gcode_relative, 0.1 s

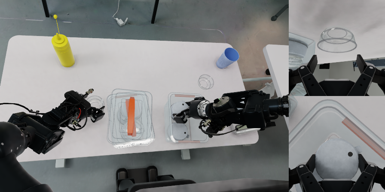R 357 -114 75, 27 21 -94, 62 -78 0, 82. L 408 255 56, 54 -46 -70, 65 76 -1, 87. Camera 138 200 851, 34 -18 -92, -7 -98 17

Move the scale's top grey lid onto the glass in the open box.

T1 G91 G1 X0.0 Y0.0 Z0.0 A0.0 B0.0 C0.0 S87.4
T2 G91 G1 X0.0 Y0.0 Z0.0 A0.0 B0.0 C0.0 S87.4
